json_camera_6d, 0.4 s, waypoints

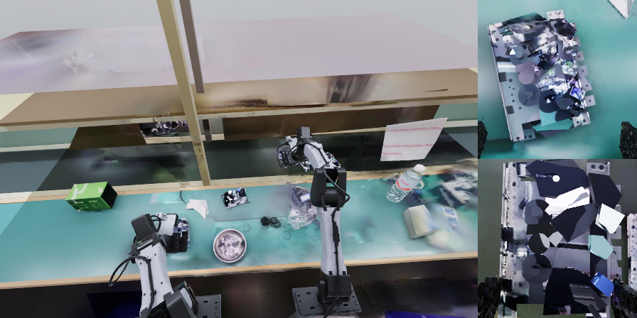R 272 8 1083, -12 28 95, 96 -22 18, 78. L -247 305 785, 6 23 97, 100 -3 -5, 93. Camera 854, -3 -69 -72
{"right": {"position": [0.272, 0.008, 1.083], "rotation": [-0.258, -0.936, 0.238, 0.959, -0.218, 0.184], "gripper": 0.078}, "left": {"position": [-0.247, 0.305, 0.785], "rotation": [-0.014, -0.974, 0.226, 0.998, -0.027, -0.054], "gripper": 0.093}}

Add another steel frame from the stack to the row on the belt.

{"right": {"position": [0.272, 0.008, 1.083], "rotation": [-0.258, -0.937, 0.236, 0.959, -0.218, 0.183], "gripper": 0.037}, "left": {"position": [-0.253, 0.299, 0.788], "rotation": [-0.020, -0.988, 0.155, 0.999, -0.024, -0.025], "gripper": 0.094}}
